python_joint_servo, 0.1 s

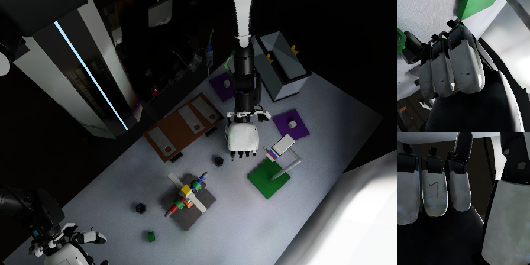R joints -68 -43 47 66 55 -61, 410 -292 74, 35 69 -63, -89 45 0, 43, tips 39 101 69, 40 34 75, 23 74 8, 39 72 -5, 53 72 -17. L joints 53 -61 72 -163 29 -133, 410 216 18, -28 -42 -86, 84 -54 -1, 27, tips 31 -98 71, 31 -46 74, 19 -74 9, 32 -73 -5, 47 -73 -20. Camera 541 -50 857, -27 23 -93, 65 76 0
right.servo_j([-1.186, -0.748, 0.822, 1.150, 0.956, -1.067])
right.gripper.move(0.043)
right.move_thumb(0.039, 0.101, 0.069)
right.move_index(0.040, 0.034, 0.075)
right.move_middle(0.023, 0.074, 0.008)
right.move_ring(0.039, 0.072, -0.005)
right.move_little(0.053, 0.072, -0.017)
left.servo_j([0.918, -1.069, 1.255, -2.843, 0.514, -2.313])
left.gripper.move(0.027)
left.move_thumb(0.031, -0.098, 0.071)
left.move_index(0.031, -0.046, 0.074)
left.move_middle(0.019, -0.074, 0.009)
left.move_ring(0.032, -0.073, -0.005)
left.move_little(0.047, -0.073, -0.020)

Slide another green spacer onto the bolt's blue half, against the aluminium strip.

right.gripper.move(0.048)
right.move_index(0.040, 0.035, 0.074)
left.servo_j([0.873, -1.003, 1.196, -2.806, 0.489, -2.345])
left.gripper.move(0.000)
